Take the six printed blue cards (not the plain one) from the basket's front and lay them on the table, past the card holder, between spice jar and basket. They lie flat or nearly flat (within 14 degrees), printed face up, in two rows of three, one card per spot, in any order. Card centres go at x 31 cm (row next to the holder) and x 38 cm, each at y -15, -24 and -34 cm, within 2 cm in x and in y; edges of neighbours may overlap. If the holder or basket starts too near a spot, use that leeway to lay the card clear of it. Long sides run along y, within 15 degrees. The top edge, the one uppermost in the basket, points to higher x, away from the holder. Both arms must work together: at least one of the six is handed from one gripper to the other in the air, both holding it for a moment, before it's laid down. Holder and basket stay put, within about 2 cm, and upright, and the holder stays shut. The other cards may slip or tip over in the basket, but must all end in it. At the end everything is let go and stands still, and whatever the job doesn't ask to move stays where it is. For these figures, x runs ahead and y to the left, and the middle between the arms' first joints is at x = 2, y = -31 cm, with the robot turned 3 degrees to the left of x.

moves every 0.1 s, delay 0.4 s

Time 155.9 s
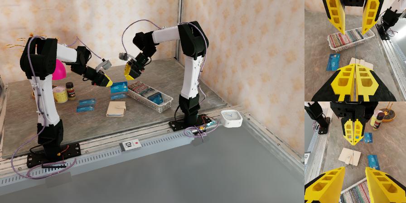C532 R467633525432569476470504595045 L450638521580556521530494405001

R503515493496500497500
R504513495496501497500
R504512495496501497500
R504512494496500497500
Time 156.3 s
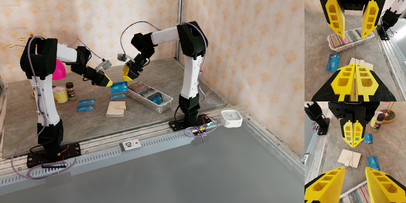C532 R465634524432569476470504595045 L450638521581555521529493405001

R504512494496500498500
R504512494496500498500
R504512494496500498500
R504512494496500498500
R504512494496500498500
R503509495497500498500
R501505498
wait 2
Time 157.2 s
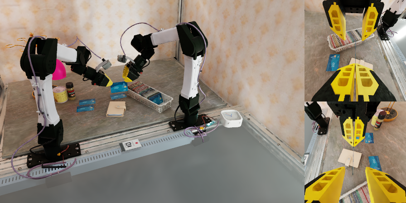C532 R465636523432569475470505595045 L450638521581555521529493405001

hold
R498500497499499500490
R497499495500498500490
R497499495500498500480
R497498496500499500485
R498498498500499500492
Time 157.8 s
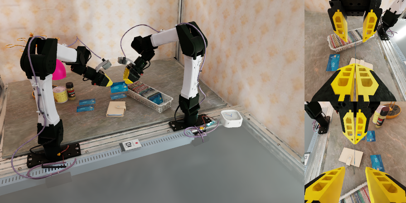C532 R466638523433570474470507595042 L450638521581555521529493405001

R499498499
R499498499
R499498499
R499498499501500501488
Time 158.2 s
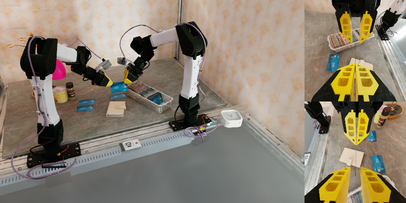C532 R466638522434570473469507595021 L450638521581555521529493405001

R500498500501500501488
R500498500501500501486
R500498500500500500493
R500498500
R500498500
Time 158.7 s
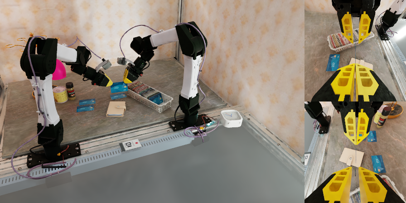C532 R465638522434570473469507595011 L450638521581555521529493405001

R500498499
R500498500
hold
R500498499
R500498499
R500498500 L500500500500500500522
R500498500 L500500500500500500522
R500498499 L500500500500500500516
R500498499
R500498499
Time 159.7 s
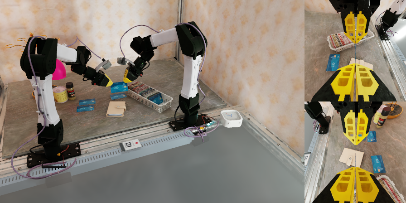C532 R465638522434570473469508595000 L450638521581555521529493405003

R500498500
R500498499 L495495499
L490491498
R500498500 L486487497
L486484494
L491483487503495499500
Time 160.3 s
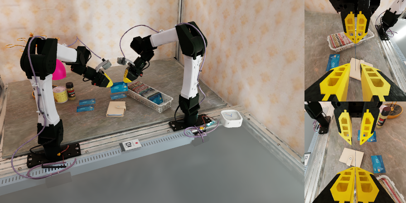C532 R465638522434570473469508595000 L450637521581555521529493405021

L496481482507489499500
R494497507499500500500 L498485475508482499500
R488496514497501500500 L498488479510477499500
R477497517490502499500 L499498484508474499500
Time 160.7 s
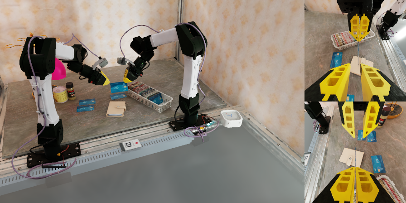C532 R465638522434570473469508595000 L446635522580556522531493405021

R471498516484504499500 L499505488507472499500
R464502507479504498500 L499510492506471499500
R462504500476504497500 L498510495507471498500
R470501493480502498500 L496504502508475498500
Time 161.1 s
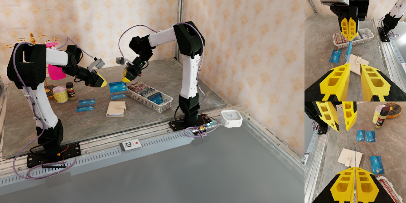C532 R463639525434570473470508595000 L444632511577554535543497410022

R470503491479503498500 L495504505509475497500
R470506491478504497500 L495503505510474497500
R476504494482504498500 L496501505509479497500
R479508493482504498500 L495498506509480497500
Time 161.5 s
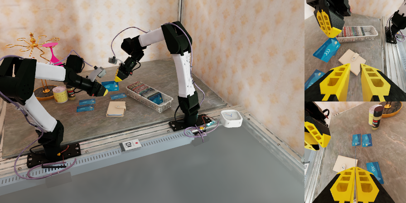C532 R451642530434567465474523594000 L445639503568555549560498420022

R481508494482504499500 L494496510510481496500
R482504497486503500500 L495496507510484496500
R483507498490502502500 L495495507508488497500
R486505498494501503500 L494490509508490497500
